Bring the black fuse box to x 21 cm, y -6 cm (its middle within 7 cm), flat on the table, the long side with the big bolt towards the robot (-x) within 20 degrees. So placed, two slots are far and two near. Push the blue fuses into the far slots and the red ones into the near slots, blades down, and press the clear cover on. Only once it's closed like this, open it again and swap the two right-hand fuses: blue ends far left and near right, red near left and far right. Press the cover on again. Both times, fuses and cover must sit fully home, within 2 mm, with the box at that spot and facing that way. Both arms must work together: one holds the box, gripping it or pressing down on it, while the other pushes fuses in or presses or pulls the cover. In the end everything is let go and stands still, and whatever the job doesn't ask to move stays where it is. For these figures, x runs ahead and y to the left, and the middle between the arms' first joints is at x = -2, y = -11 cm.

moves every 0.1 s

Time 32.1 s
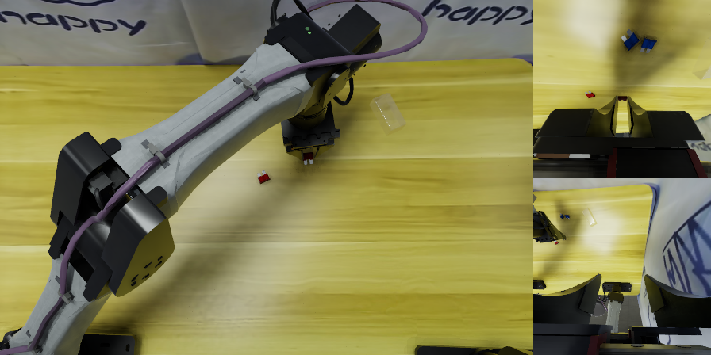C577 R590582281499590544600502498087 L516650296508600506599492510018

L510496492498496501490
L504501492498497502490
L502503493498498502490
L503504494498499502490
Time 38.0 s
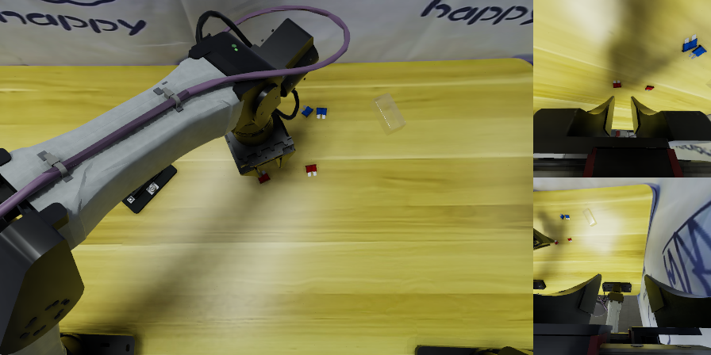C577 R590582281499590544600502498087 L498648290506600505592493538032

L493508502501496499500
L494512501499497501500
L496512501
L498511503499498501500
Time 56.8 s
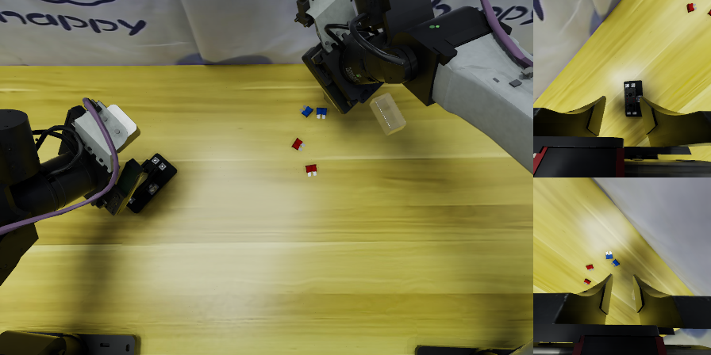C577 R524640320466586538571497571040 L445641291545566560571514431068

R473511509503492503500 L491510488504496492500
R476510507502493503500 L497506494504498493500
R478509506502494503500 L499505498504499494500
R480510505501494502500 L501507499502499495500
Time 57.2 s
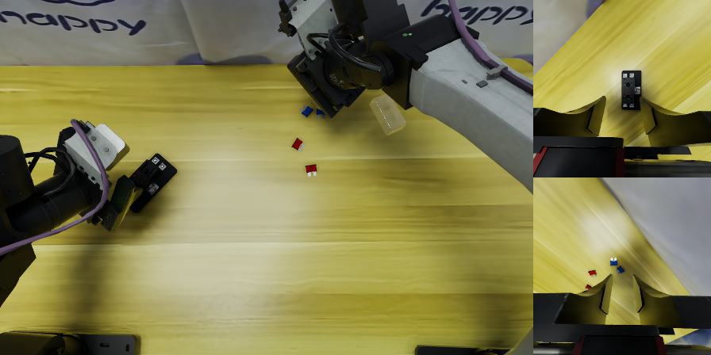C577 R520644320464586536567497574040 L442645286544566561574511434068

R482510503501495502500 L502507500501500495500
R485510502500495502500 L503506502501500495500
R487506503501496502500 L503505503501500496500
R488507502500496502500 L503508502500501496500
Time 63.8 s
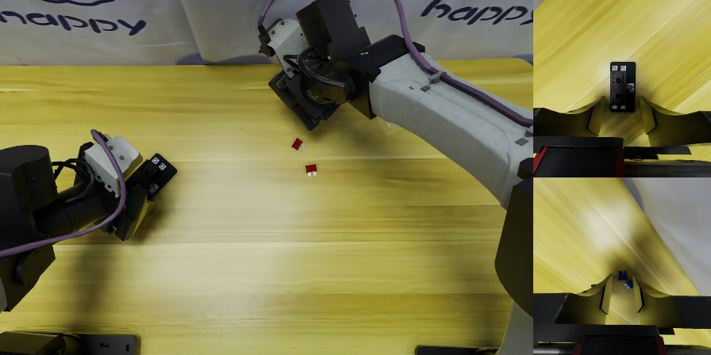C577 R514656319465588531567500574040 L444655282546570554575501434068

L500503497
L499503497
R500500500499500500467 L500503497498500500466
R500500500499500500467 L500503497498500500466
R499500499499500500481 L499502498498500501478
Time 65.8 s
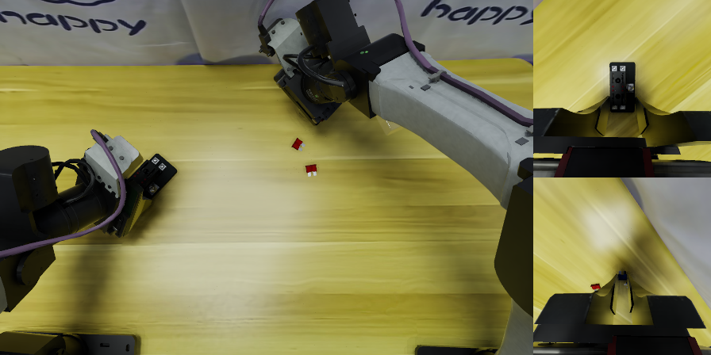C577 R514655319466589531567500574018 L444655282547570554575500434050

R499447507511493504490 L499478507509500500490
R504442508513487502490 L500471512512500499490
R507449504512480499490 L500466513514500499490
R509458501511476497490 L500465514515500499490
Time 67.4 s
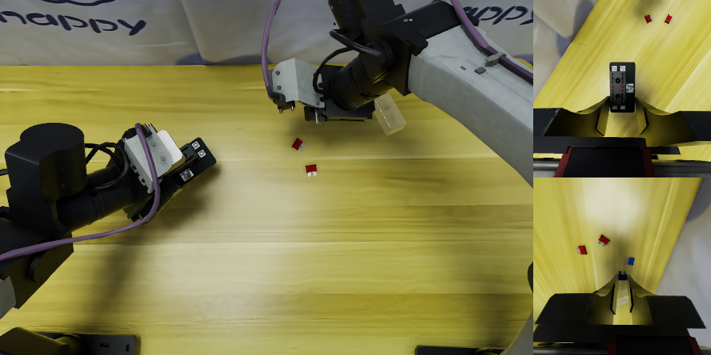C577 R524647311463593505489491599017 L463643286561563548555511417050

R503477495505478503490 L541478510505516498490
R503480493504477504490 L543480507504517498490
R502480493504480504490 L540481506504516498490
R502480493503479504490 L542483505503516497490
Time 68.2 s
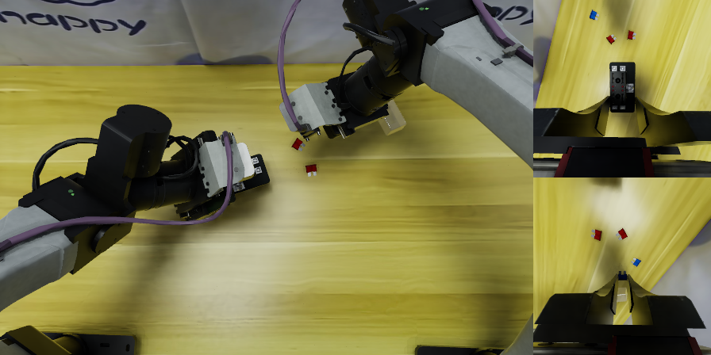C577 R527646307461592491454489588017 L484646283568568526529508405050

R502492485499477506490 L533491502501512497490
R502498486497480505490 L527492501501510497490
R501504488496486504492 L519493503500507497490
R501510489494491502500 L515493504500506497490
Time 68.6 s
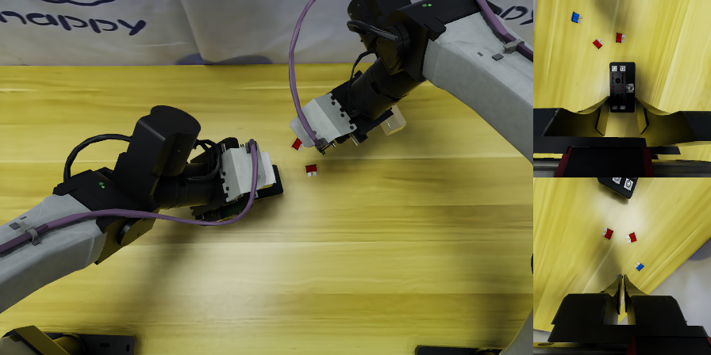C577 R527647305461591483441489580004 L488650281568571519522505403050

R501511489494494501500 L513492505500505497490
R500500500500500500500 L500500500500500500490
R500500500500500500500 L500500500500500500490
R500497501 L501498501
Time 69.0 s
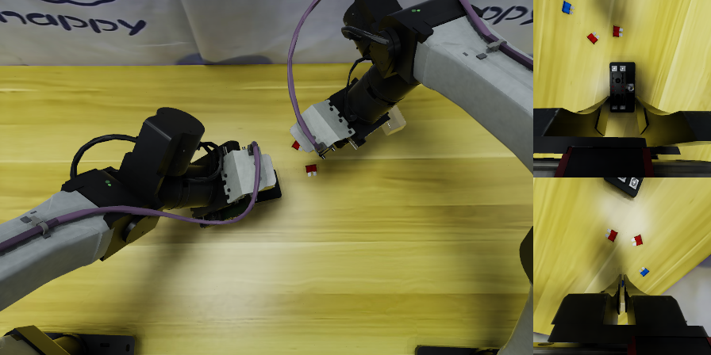C577 R528650304462590480440492579004 L487653280567573517522503402050

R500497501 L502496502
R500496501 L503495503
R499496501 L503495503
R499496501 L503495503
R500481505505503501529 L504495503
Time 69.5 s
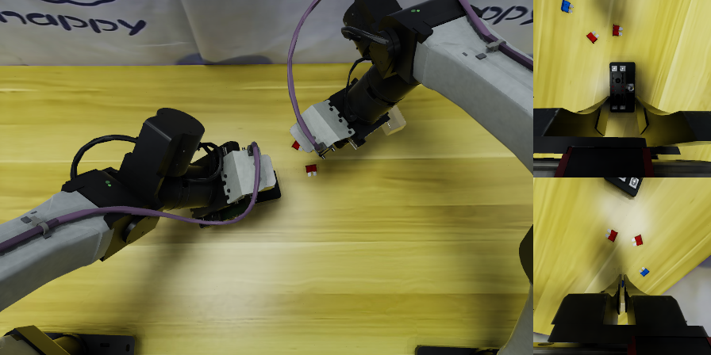C577 R528651304462590480440493579010 L487653280567573517522503403050

R499467508509505502529 L505495504501502498490
R499465509509506502517 L505495504
R502467511509512500500 L506494504501502497490
R506475512507518498500 L507493505501503497490
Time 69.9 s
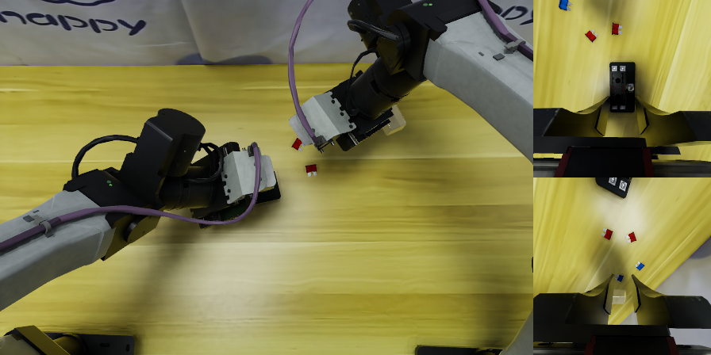C577 R528645306460591486446489583033 L487653280566573517522502402050

R507484512505523496500 L509492506501504496490
R508489510504525495500 L510492506501504496490
R509490509503527495500 L511489507501504495490
R510491509503528495500 L511488508502503496490
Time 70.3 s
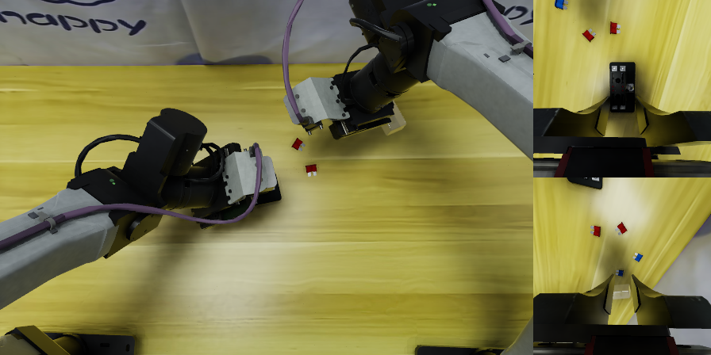C577 R529645309463593494466492594033 L488654280566573515521501402050

R510490509504529496500 L512488508502503496490
R509489509504529496500 L512488509502503496490
R509488509505530497500 L512488509502503496490
R507487511506530498500 L513488508502503496490
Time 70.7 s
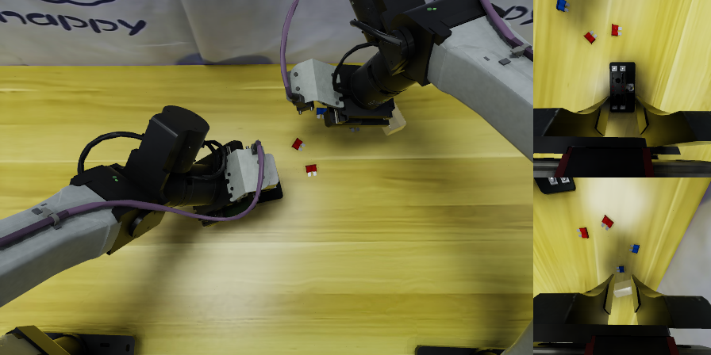C577 R532646310467594503492494600033 L488654281567573515521502402050

R507487510506530499500 L512488507502503496490
R505487511506529500500 L511489506501503496490
R504487511506529501500 L510490505501503496490
R504487511507529501500 L510490505501503496490
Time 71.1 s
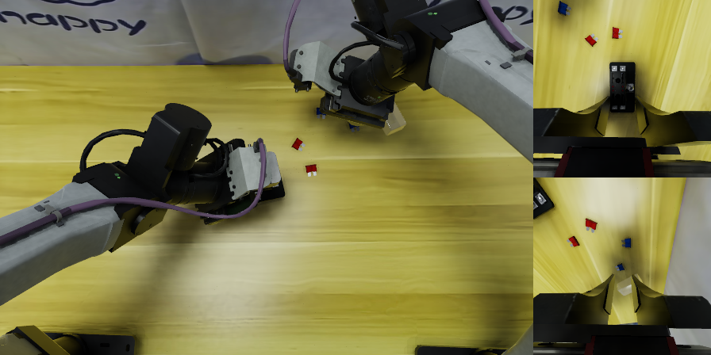C577 R533647312471595511520495598033 L489654281567573515520502402050

R504486510507530502500 L508492504501502497490
R503485510508530502500 L506494502500502498490
R502484511508530503500 L506495502
R501484512509529504500 L506495502
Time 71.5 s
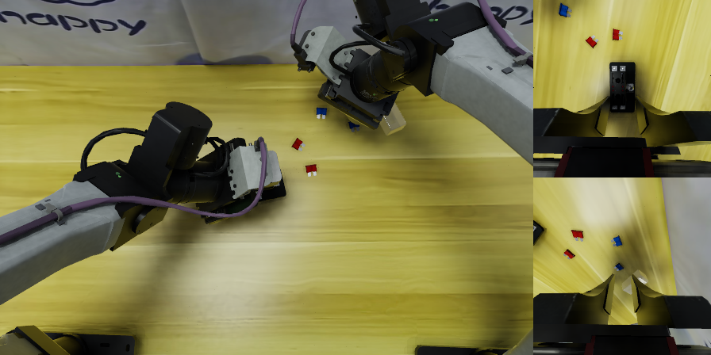C577 R534647314474595520546494589033 L489654281567573515520501402050

R501485511509529504500 L506496502
R501485511509529505500 L506496502
R500484511509529506500 L506496502
R499484512510529506500 L506495502
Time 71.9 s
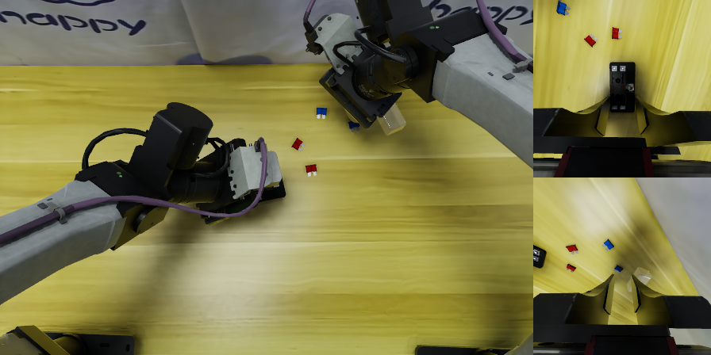C577 R535647315478594527568495573033 L489654281567573514520501402050

R499484511510529507500 L506496502
R499484511510529507500 L506496502500502498490
R499484509510529507500 L505497502
R499484509510529507500 L505497502
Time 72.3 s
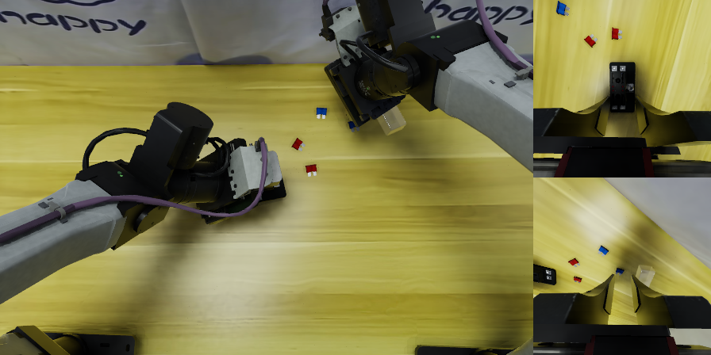C577 R535648315482592534585498552033 L490654281567573514520501402050

R499484508510529508500 L505497502
R500485507511529508500 L504498501
R500488507510526507500 L504498501
R500492507509524506500 L504498501
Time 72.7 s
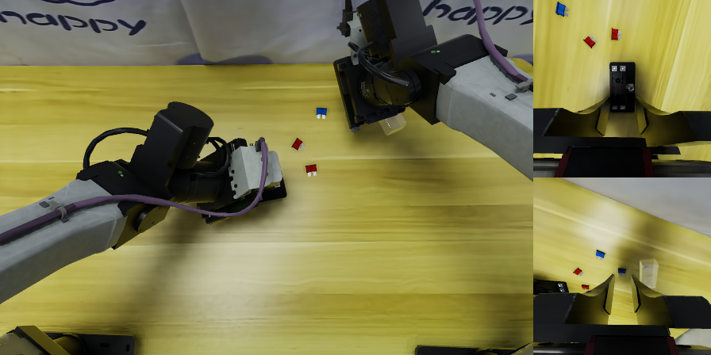C577 R536649314487591539596502529033 L490654281567573514520500402050

R499494508508517504500 L503499501500501499490
R500496507507511502500 L503499501
R500497506506506501500 L503499501
R500497505506503500500 L502499501
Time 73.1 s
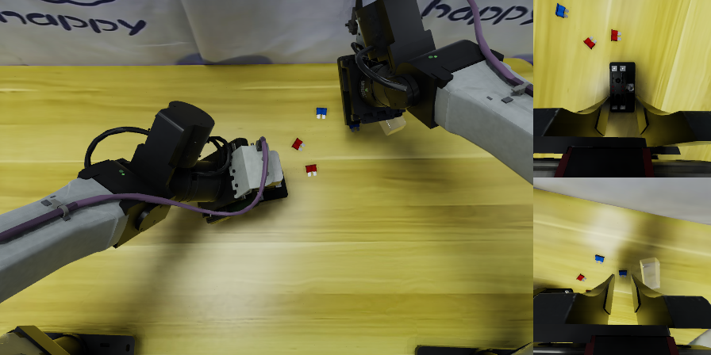C577 R535650315488590541598504519033 L490654281568572513519500402050

R501499504505502499500
R501502503504502498500
R501504503503502498500
R502506503503502498500 L501499500
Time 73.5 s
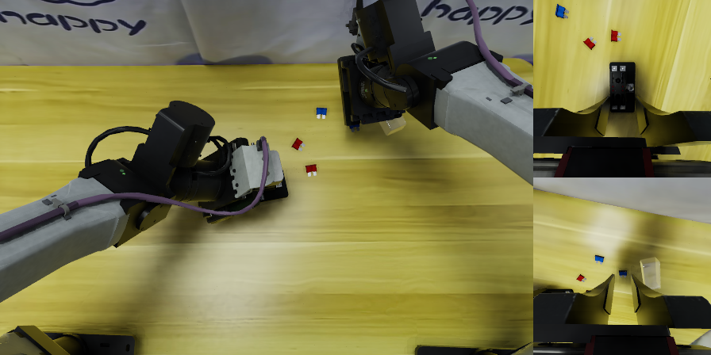C577 R536651315489590541598504518033 L490655281568572513519500402050

R502506502503501498500 L501500500
R502505503503501498500
R501504503503501498500
R502504503503501498500
R502504503503501498500
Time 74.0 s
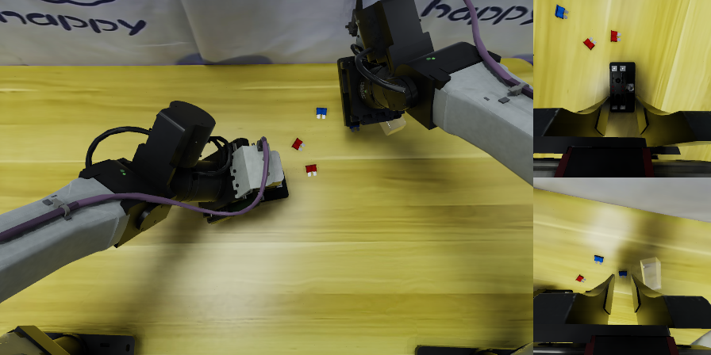C577 R536651315489591541598504518033 L491655281568572513519500402050

R501503503503501498500
R501503502503501498500
R500502502
hold
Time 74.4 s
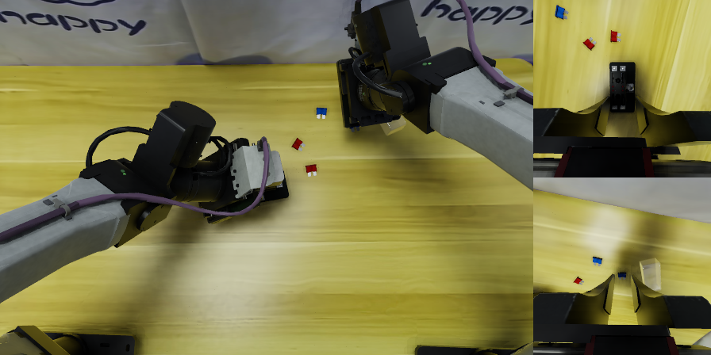C577 R536652315491590543598502517033 L491655281568572513518500402050

hold
hold
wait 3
R499503499499499500500
R499506499498498499500 L499501500499500501490
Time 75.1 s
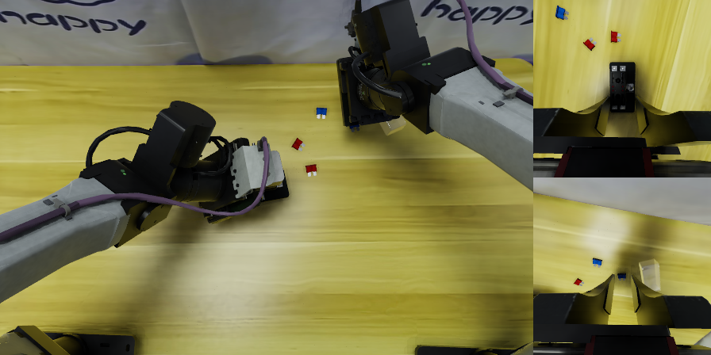C577 R536652316491590544599501517033 L491655281568572513518500402050

R498509499497497499500
R497508500497497499500 L499502500
R497502501499497500500 L499502499
R496497502 L498503499
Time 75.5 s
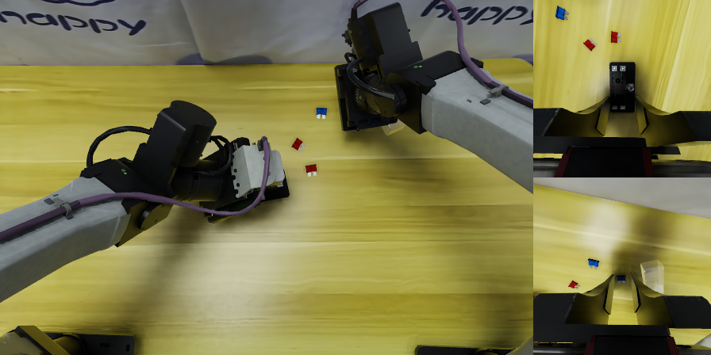C577 R536656315492591541599501517033 L491655282568572513518500402050

R496494503 L498503498
R496494503 L498503498
R496494503 L498503499
R496494503 L498503498
R496494503 L498503498
R496494503 L498503498
R496494503 L498503498
R497494503 L498503498
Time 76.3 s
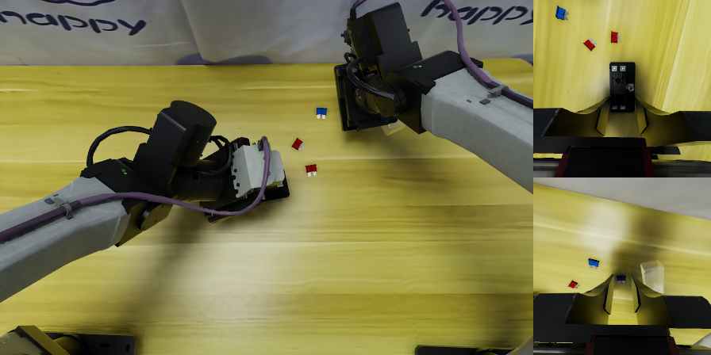C577 R536656315492591541598500518033 L491655282568572513518500402050

R497495503 L498503499
R498496502 L498503499
R499497500 L498503498
L498503498
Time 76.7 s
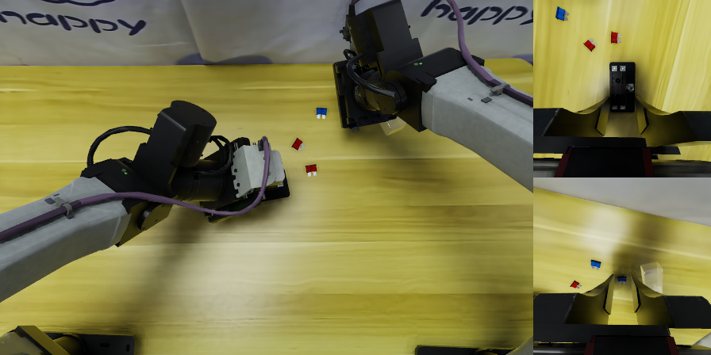C577 R536655316491590542598500519033 L491655282568572513518500402050

L498503498
L498503498
L498503498
L498502498
L498502498
L498502498
L498502498
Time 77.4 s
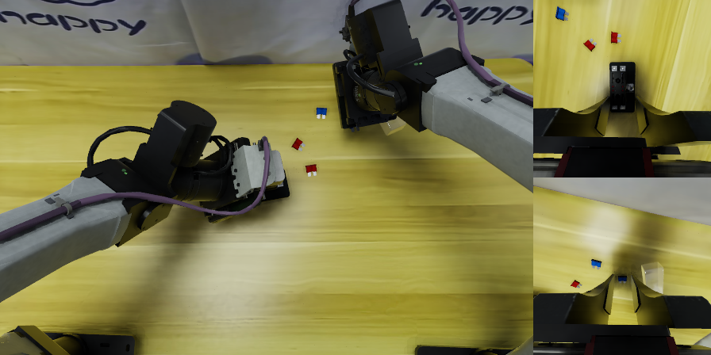C577 R535655316491591541598501520033 L491655282568572513518500402050

L498502499
L498502499
L498502499
L498502499
L498502499
L498502499
R500499500 L498502499499500501520
L499502499499500501520
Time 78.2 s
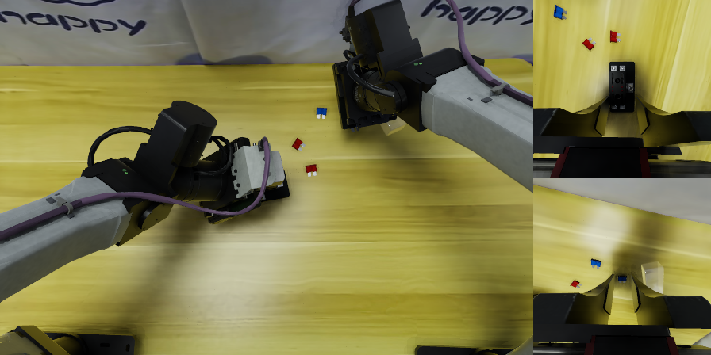C577 R535655315491591541598501520033 L491655281568572512518499402060

R500500500 L499500500499500501516
L499500501
L499499502501499500500
R500501500 L499498502
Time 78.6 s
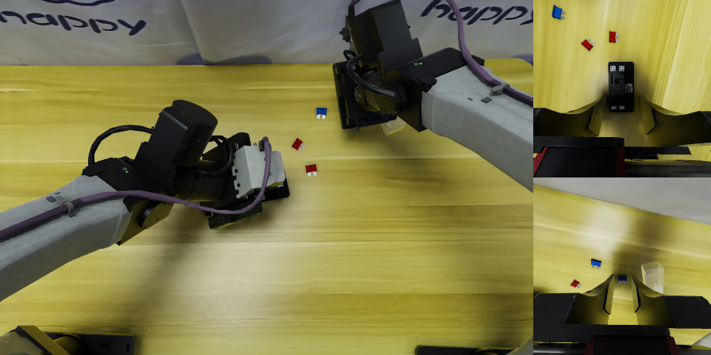C577 R535655315491591541598501520033 L491655281568572511517499402068

L501484506505499497500
R500502500499501500500 L502469509509498494500
L504455512512498492500
L505455512513499491500
R500502500 L508454517515499484500
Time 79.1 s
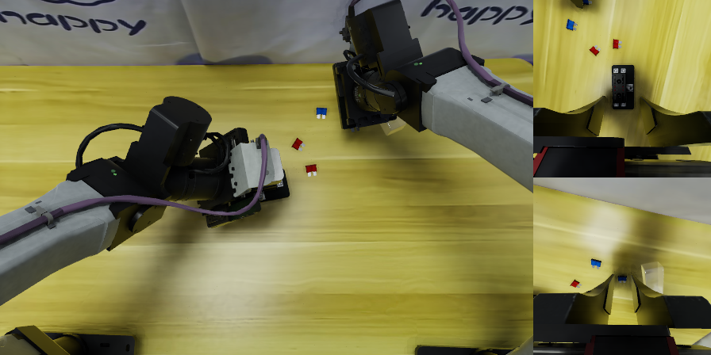C577 R535655315491591541598501520033 L491649282570570515518503402068

R500503500 L508458520515498479500
R501503500 L507459521517499473500
R501504499 L509454522519500468500
R500504499 L508450518521503465500
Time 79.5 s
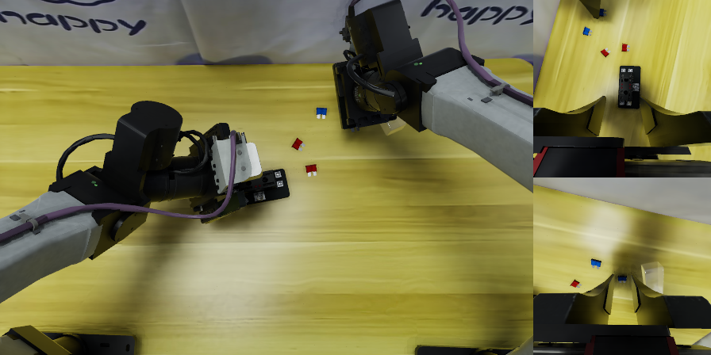C577 R535655315491591541598501519033 L489648285579558522523506403068

R500504499 L506448515523505463500
R500505499 L500455504522508464500
R501505499498500499500 L495463494521510466500
R501505499 L499467493518510474500
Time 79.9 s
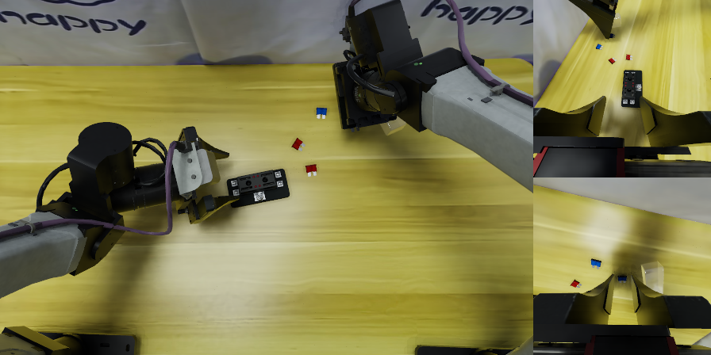C577 R536655315491591541598501519033 L485647285590534526525506403068

R501506499 L503469494515509481500
R500506499 L507468499514508486500
R500506499 L504479498510506490500
R500506499 L501492495504504494500
